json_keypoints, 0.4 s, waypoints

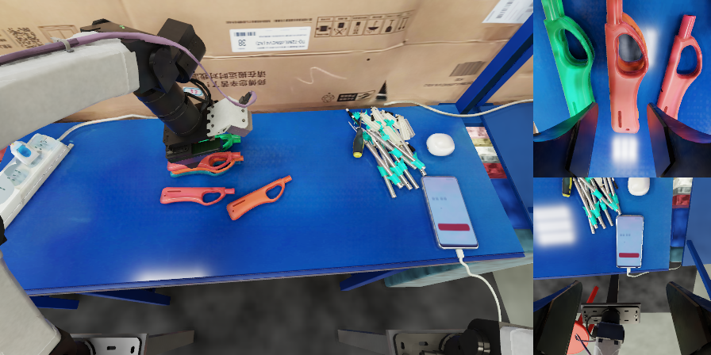R 274 -355 319, 50 -1 -87, -1 -100 1, 87. L 363 144 68, 3 -28 -96, -100 -7 -1, 50. Camera 58 5 557, 45 -1 -89, -1 -100 0
{"right": {"points": [214.9, -353.3, 423.3, 274.7, -301.2, 318.6, 273.9, -408.2, 319.5]}, "left": {"points": [359.3, 177.5, 182.9, 327.9, 141.5, 67.4, 397.7, 146.2, 68.1]}}

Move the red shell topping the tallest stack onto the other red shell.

{"right": {"points": [214.7, -353.3, 423.3, 274.5, -301.2, 318.6, 273.7, -408.1, 319.5]}, "left": {"points": [358.1, 179.2, 163.2, 326.2, 141.4, 48.3, 396.5, 147.1, 48.6]}}
